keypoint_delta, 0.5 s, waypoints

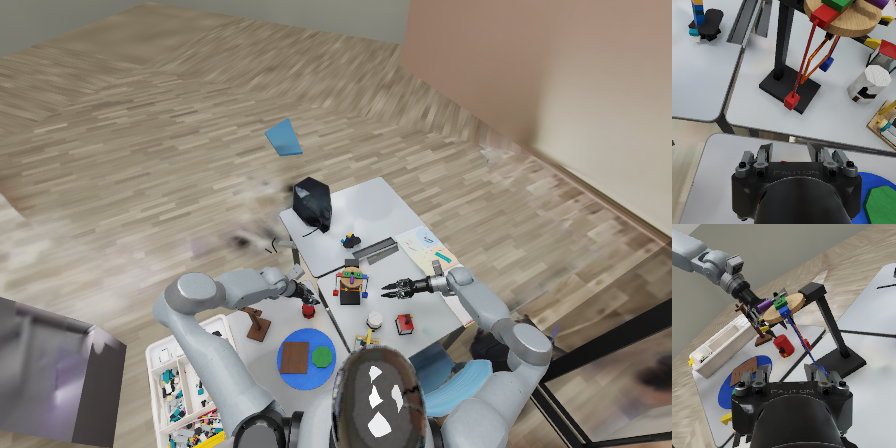R 204 1120 575, -93 36 1, 19 49 85, 50. L -72 1189 579, 47 86 20, 56 -12 -82, 50. Camera 1292, 1 77 64, 100 -1 0

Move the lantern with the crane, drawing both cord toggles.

R471529523533580504524526515 L502523563523466448594456464
